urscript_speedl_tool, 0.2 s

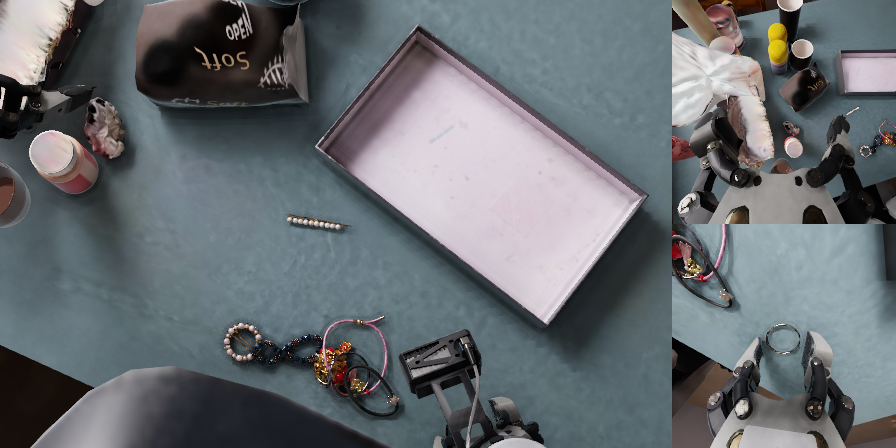R 134 1022 -51, -8 97 21, 93 0 36, 57. L -254 815 281, 52 57 63, 78 -2 -63, 120. Camera 1033, 0 99 15, 100 0 0

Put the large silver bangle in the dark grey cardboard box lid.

speedl(in_tool([0.003, 0.002, 0.000, 0.00, 0.00, 0.00]), a=5) # right
rq_move(187) # right
speedl(in_tool([0.000, 0.000, 0.000, 0.00, 0.00, 0.00]), a=5) # left
rq_move(0) # left
